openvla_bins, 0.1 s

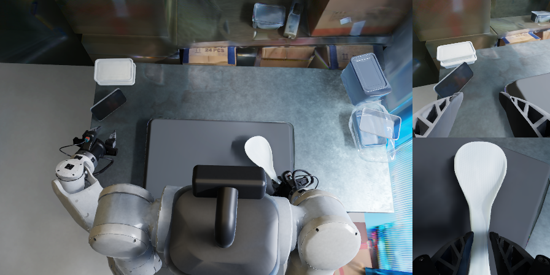R 252 157 1268, -28 -24 93, 89 -43 15, 24. L -346 -21 1230, 22 -58 79, 96 27 -7, 48. Camera 1361, 1 -30 -96

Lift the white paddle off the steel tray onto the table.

141 127 129 128 129 133 0 128 128 128 128 128 128 148
